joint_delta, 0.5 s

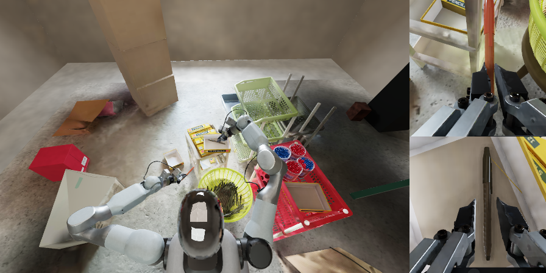R joints -124 -71 68 46 88 -17 -63, 701 -101 593, 18 53 -83, 95 -32 0, 22. L joints -27 -14 78 -117 -77 19 4, 478 145 453, 51 -58 -64, -74 -67 2, 8. Camera -51 -17 1556, 63 2 -77, 0 -100 -2

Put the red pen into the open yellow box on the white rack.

R500500500500500500500501 L538417512715553346671492
